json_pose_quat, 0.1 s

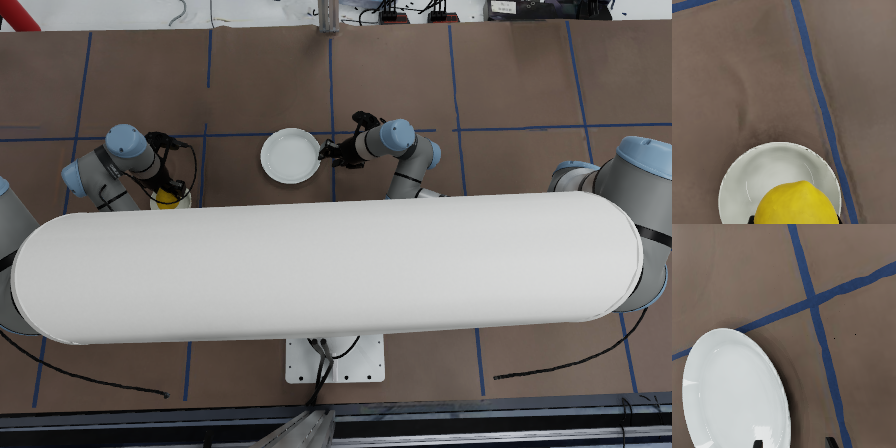R 484 2 51, 17 59 -79, -22 -76 -61, 49. L 378 447 103, -3 1 -100, -28 -96 0, 55. Camera -150 -18 1437, 30 0 -95, -4 -100 -1
{"right": {"position": [0.484, 0.002, 0.051], "rotation": [0.320, -0.937, 0.132, -0.044], "gripper": 0.049}, "left": {"position": [0.378, 0.447, 0.103], "rotation": [0.002, -0.990, 0.143, 0.017], "gripper": 0.055}}

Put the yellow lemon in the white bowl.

{"right": {"position": [0.488, 0.010, 0.043], "gripper": 0.037}, "left": {"position": [0.383, 0.453, 0.084], "rotation": [-0.001, -0.990, 0.140, 0.000], "gripper": 0.014}}
